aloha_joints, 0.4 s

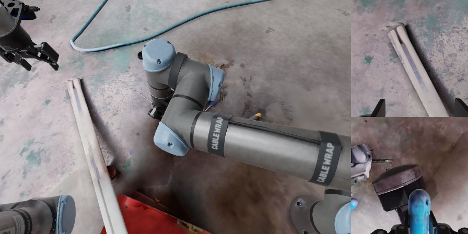R joints -23 -114 -88 -68 90 196, 367 33 135, 0 0 -100, -77 63 0, 26. L joints -82 -86 -103 -81 90 8, 470 431 260, 1 0 -100, 0 -100 0, 88. Camera 76 0 768, 39 -1 -92, -1 -100 1
[-1.434, -1.494, -1.798, -1.420, 1.571, 0.135, 1.00, -0.394, -1.985, -1.542, -1.179, 1.568, 3.426, 0.29]

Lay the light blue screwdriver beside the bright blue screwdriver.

[-1.434, -1.494, -1.798, -1.420, 1.571, 0.135, 1.00, -0.582, -2.241, -1.227, -1.249, 1.567, 3.993, 0.00]
